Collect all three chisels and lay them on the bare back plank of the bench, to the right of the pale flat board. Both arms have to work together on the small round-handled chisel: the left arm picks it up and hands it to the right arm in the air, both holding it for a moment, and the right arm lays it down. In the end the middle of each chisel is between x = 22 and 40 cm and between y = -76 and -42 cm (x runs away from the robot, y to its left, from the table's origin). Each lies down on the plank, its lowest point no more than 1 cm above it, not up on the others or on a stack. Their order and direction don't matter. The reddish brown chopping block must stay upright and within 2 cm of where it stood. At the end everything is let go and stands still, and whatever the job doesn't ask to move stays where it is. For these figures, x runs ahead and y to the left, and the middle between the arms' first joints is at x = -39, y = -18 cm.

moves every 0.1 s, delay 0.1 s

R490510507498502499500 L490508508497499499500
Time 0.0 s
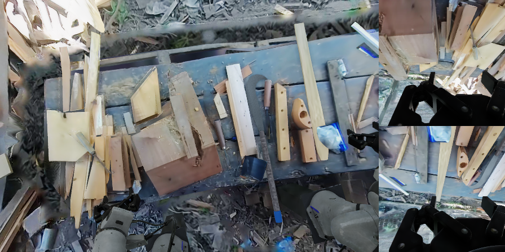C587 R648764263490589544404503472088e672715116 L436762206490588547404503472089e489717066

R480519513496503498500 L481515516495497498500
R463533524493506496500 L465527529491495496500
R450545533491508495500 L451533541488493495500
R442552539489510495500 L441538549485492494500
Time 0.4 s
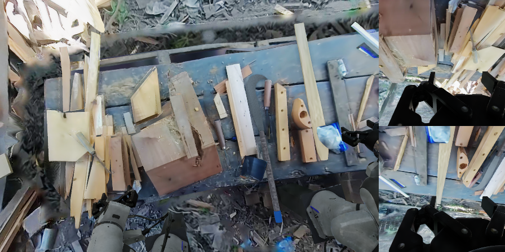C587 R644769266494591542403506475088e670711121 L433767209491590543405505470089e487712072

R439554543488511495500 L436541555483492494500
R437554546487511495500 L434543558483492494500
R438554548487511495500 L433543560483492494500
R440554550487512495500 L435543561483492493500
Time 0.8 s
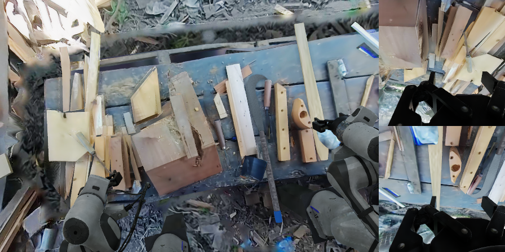C587 R626785274504595532402510483088e661696143 L417779220494596529408506461089e477695098

R442554552488512494500 L437542562484492493500
R443554552488512494500 L439542562484493492500
R442554551488512494500 L441541560483493492500
R442554550488512493500 L441541559483494492500
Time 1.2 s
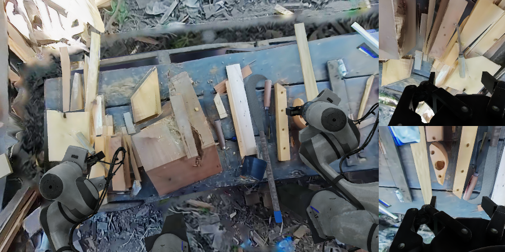C587 R607802287513597519401514492088e650691178 L398794236500599511413505450089e462692135

R442554549488512493500 L440540559483494492500
R445556548488512493500 L440541559484494492500
R447559545488512493500 L438541558484494492500
R459559538490510494500 L440544555485494493500
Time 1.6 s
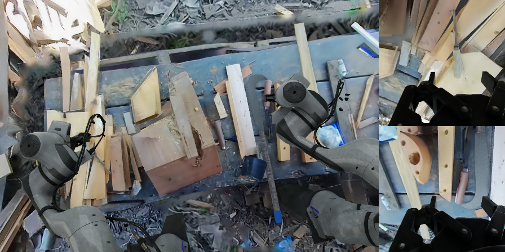C587 R591818299519598506402519500088e644699208 L382807250507600495418503443089e450705164

R470558531493508494500 L443546554486494493500
R486549523496506495500 L454545548490495495500
R497538515498504496500 L462540545494496497500
R502520510500503496500 L475527538498498499500
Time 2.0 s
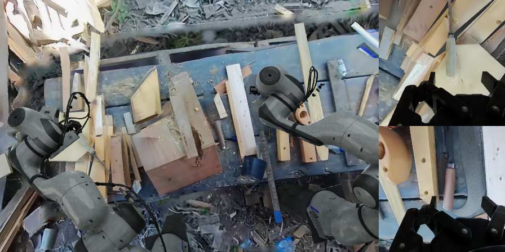C587 R584835305522598498402522504088e638711225 L369825258514597482421500438089e438725183

R503507507501502497500 L488521524
R502498505502501497500 L496511514
R502496504502501497500 L500502509
R503497502501501497500 L501495507
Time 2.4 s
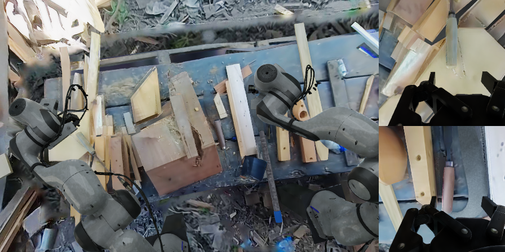C587 R584838306522598497403522504088e637714229 L366832263513597480421498439089e433737188

R504497502501501497500 L502492506
R504498501501501497500 L502493505
R503498500 L502496504
L501499503
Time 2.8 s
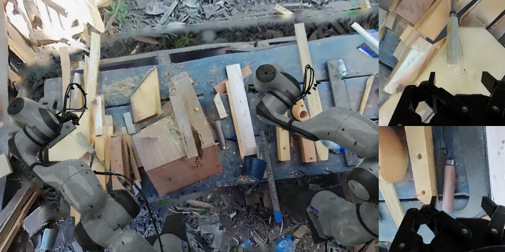C587 R584837307524597498403524505088e637714228 L366830264515597481422500438089e433738188

L501501502
L501502501
hold
hold
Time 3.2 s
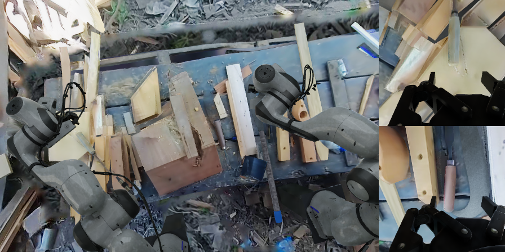C587 R585837307525597498403525506088e637714228 L366830264515597481422500437089e432739188

hold
hold
hold
R507510495500501500460 L505509493499501500463
R513520490500501500460 L510519486499502500463
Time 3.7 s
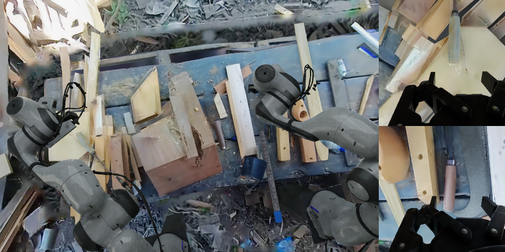C587 R585837307525597498403525506087e637714228 L366830264515597481422500437088e432739188

R516532488500501500460 L512531483500502500465
R515542490500501501465 L513539482500502501476
R511541493501500502474 L512535484501502501485
R507537496501500502483 L511528486501503501495
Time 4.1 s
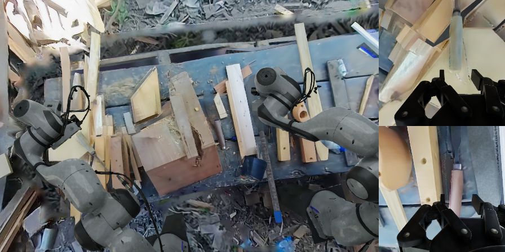C587 R590846304527596497404527507048e637715230 L368841261516597480422500437052e433739189

R503530497501500503492 L508519489501503501500
R501524498 L507514491502503501500
R499516498 L505507493502503501500
R498511499 L504503494502503501500
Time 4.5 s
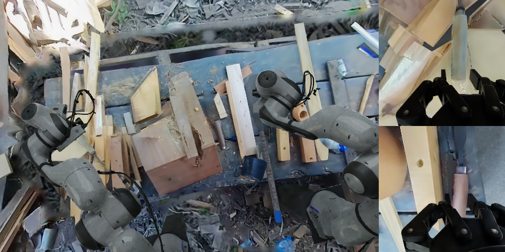C587 R592852304526596497404526507040e637717232 L370847259516597480422500437052e433739189

R497507499 L503499495502503501500
R497506499 L503498495502503501500
R497506498 L503498495502502501500
R497506498 L503498495502502501500
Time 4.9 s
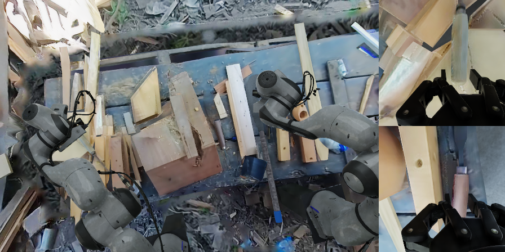C587 R592853304526597497404526507040e637718232 L370847260515597480422500437052e434738189

R498505498 L504498494
R500504498 L505501492
R500502499 L504504491
L502506492
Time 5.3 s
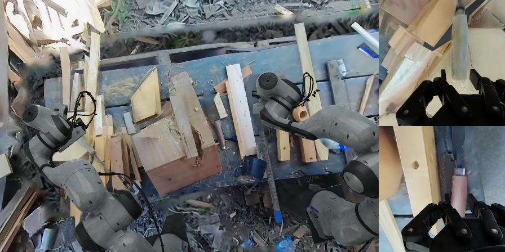C587 R591854303524597498403524507040e637718232 L370845259515597482421501439052e435736188

L500505495
L499503498
L498500501
L498499502
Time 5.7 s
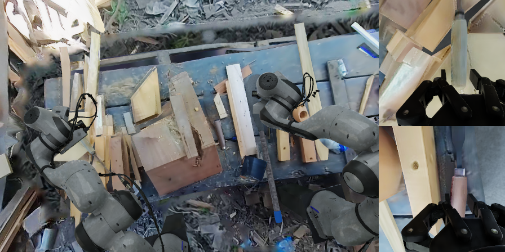C587 R591854303524597498403524507040e637718232 L371847258515597481421501439052e435735188

L498499502
L498499502
L498499502
L498500501
L498500501
L498500501
L498500501
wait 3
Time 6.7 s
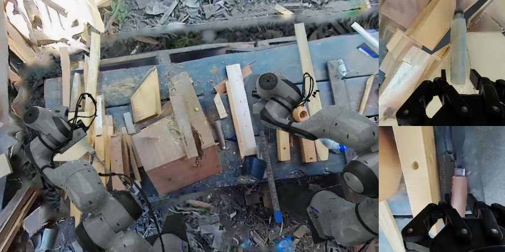C587 R591854303524597498403524507040e637718232 L371846258515597482421500439052e435735188

L500502500
R500499501500500499460 L500502500499500500460
R500499501500500499460 L500502500499500500460
R500499501500500500462 L500502500499500500460
R500499500500500500468 L500501500499500500460
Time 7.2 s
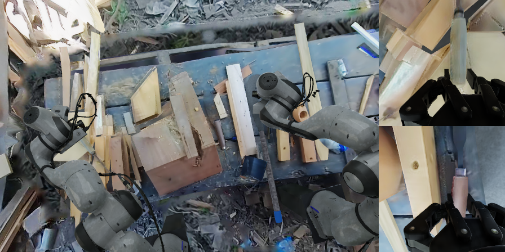C587 R591854303524597498403524507032e637718232 L370847258515597481421500439035e435735188

R500499500500500500468 L500500500499500500470
R500499500500500500468 L501500499499500500471
L501500499499500500471
hold
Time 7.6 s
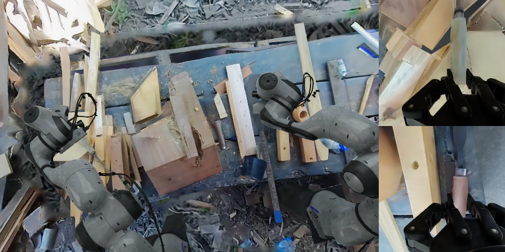C587 R591854303524597498403524507031e637718232 L370847258515597481421500439030e435736189

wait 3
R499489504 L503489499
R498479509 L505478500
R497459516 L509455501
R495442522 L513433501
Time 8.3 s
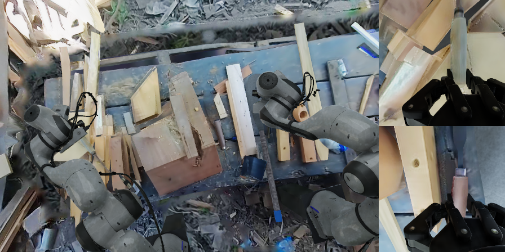C587 R591852305524597499403524507031e637717231 L371845258515597480421499439030e435735188

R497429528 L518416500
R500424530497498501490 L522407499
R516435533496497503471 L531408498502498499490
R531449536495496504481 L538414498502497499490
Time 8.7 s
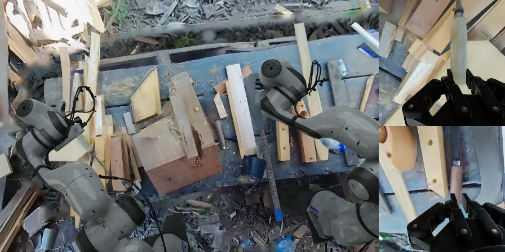C587 R592828316526596503404526509010e639713228 L377820261514597480421499439030e440726185

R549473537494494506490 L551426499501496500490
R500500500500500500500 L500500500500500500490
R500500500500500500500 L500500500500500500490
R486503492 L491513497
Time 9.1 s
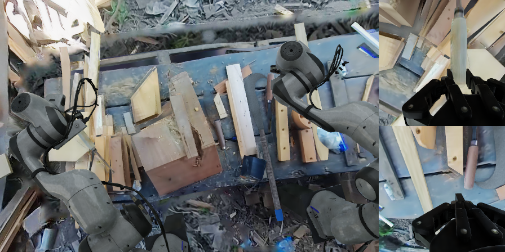C587 R601820324525597503403525508000e642711227 L384806262514597480422499437030e444719181

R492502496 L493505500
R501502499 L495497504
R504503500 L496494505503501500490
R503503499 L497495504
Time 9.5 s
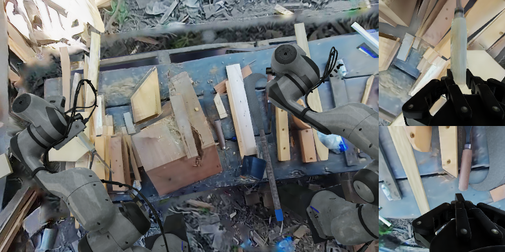C587 R598820323525597503403525507000e641711226 L383809261515597479423498436030e443720182

R501503499 L499498501
R500503498
R499503498 L502501500
R499503498 L503501501
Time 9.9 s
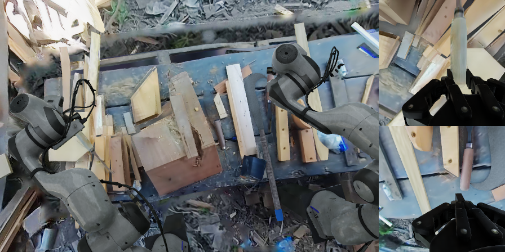C587 R599820323526597503404525508000e641711226 L381808262514597480422498437030e443720182

R499503498 L503501501
R499503498 L502501501
R499502498
R499502499
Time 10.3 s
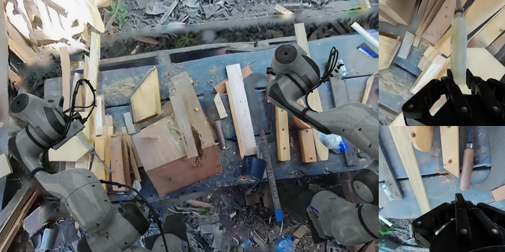C587 R598820323526597503404526508000e640711226 L382808262515597480422499437030e443720182

hold
hold
L501500498
L501500498
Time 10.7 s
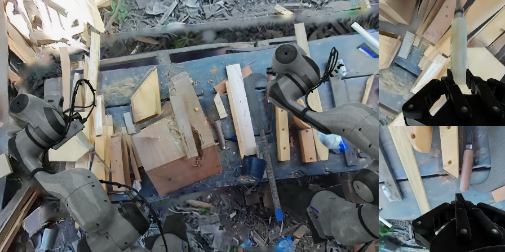C587 R598820322525597503403525507000e640711226 L382808262515597480422499437030e442720182

L501499499
L501499499
hold
hold
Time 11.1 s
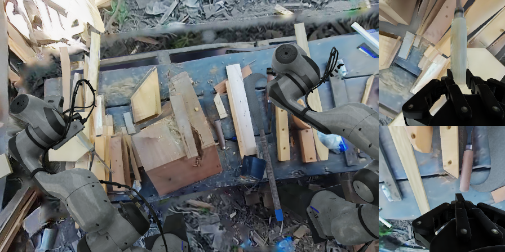C587 R598820322525597503403525507000e640711226 L382808262515597480422499437030e443720182

hold
hold
hold
hold
R498509501498500504540
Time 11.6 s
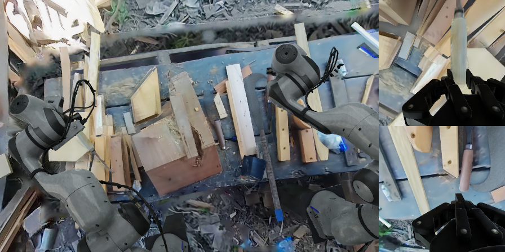C587 R598820323525597503403525507000e641711226 L382808262515597481422500437030e443720181

R497519503496501508540
R497530505494502511540
R498537507492502514533
R497541509491502515524
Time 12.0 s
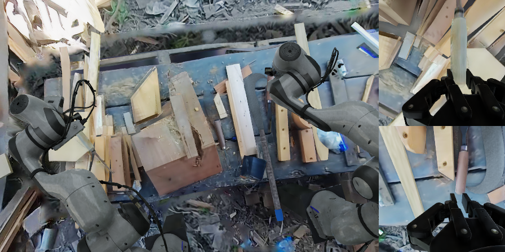C587 R597826323518598499402518507025e641713229 L382808262515597481422500437030e443720181

R495541510491502516516
R493541508493501513507
R491541506495501510500
R490540503497500507500
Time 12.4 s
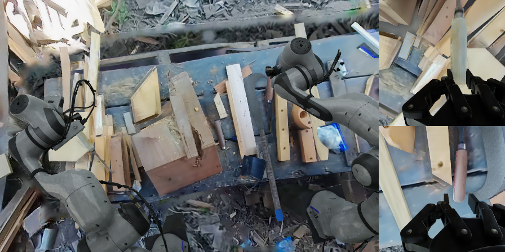C587 R598839324504599491400505508045e644719235 L382808262515597481422500437030e443720181

R490538501498500504500
R491530501
R493523501
R494516502
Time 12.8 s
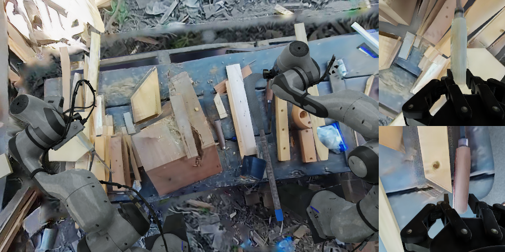C587 R597851323500599489400501508045e645724239 L382808262515597481422500437030e443720181

R496512503
R496507504
R497503504
R498501505
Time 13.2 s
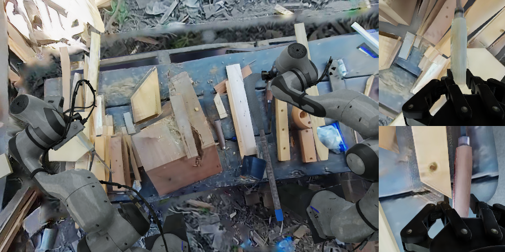C587 R596855322499599488400500508045e644726241 L382808262515597481422500437030e443720181

R498499505
R498499505
R498499505
R498499505
R498499504
R499500502
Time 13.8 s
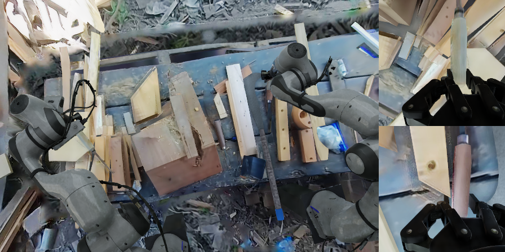C587 R595855323499599489400500508045e644727241 L382808262515597481422500437030e443720181

R501500501
hold
R502499499
R502499499
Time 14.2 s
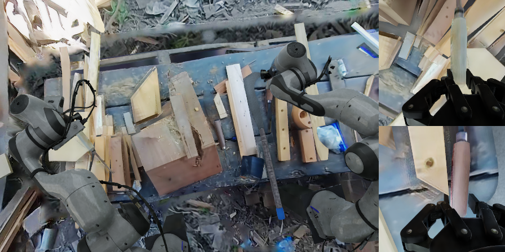C587 R595855324499599489400500508045e644727242 L382808262515597481422500437030e443720181

hold
hold
hold
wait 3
R501500499500501500460
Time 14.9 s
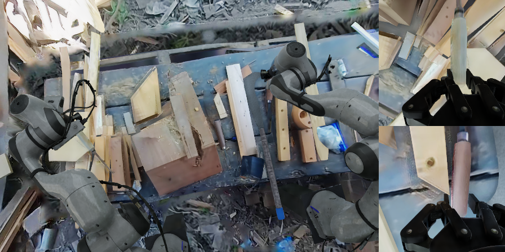C587 R595855324500599489400500508045e644727242 L382808262515597481422500437030e443720181

R501500499500501500460
R501500499500501500460
R500500499500501500467
R500500499500500500468
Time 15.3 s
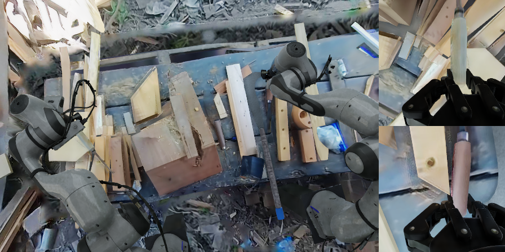C587 R595855324500599489400501508032e644727242 L382808262515597481422500437030e443720181

R500500499500500500468
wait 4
R500488501 L501488500
R500476502 L503477500
R501451506 L522463501500497500490
R501429510 L541452501499495500490
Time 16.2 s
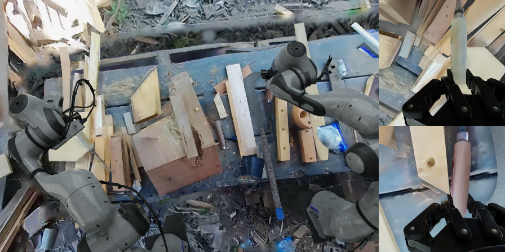C587 R596852324500599488400501508032e645725240 L382805263514597482422500437030e444718181

R505413515 L564457501499492499490
R507406517 L580466500499490499490
R523420524499497502490 L590481497498489498490
R537436531499494503490 L594491495499488498490
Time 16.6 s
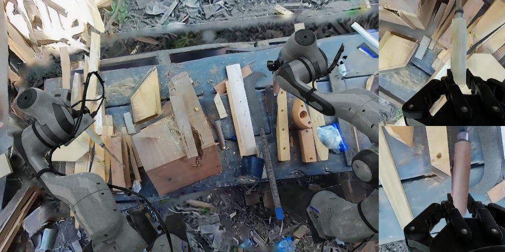C587 R599831330503599490401504510032e646720237 L398795267514597483427499432030e450713178

R552463539498492504490 L593497496500488498490
R561483545498491505490 L592499497501488498490
R564496548498491505490 L592499497501487498490
R562503551498490505490 L591498498501487498490
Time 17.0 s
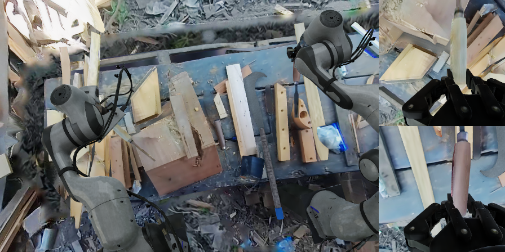C587 R620817342504599491400505504032e652720238 L428794269517597483435498424030e460705171

R559505552498490505490 L590497498502487498490
R557504554498490505490 L589497499502487498490
R553511553499490505490 L588496499502487498490
R550519552499490504490 L587496499501487498490
